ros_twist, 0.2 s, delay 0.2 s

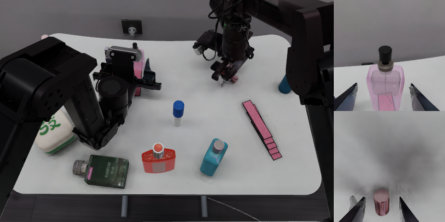R 446 -182 21, -8 -10 -99, 79 -62 0, 41. L 473 72 46, 96 -20 -17, -20 -98 0, 65. Camera -5 -5 691, 45 -1 -89, 0 -100 1

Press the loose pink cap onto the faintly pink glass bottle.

right_twist: {linear: {x: -0.001, y: -0.004, z: -0.002}, angular: {x: 0.00, y: 0.00, z: 0.00}}
right_gripper: {position: 0.043}
left_twist: {linear: {x: 0.000, y: 0.001, z: -0.002}, angular: {x: 0.00, y: 0.00, z: 0.00}}
left_gripper: {position: 0.065}
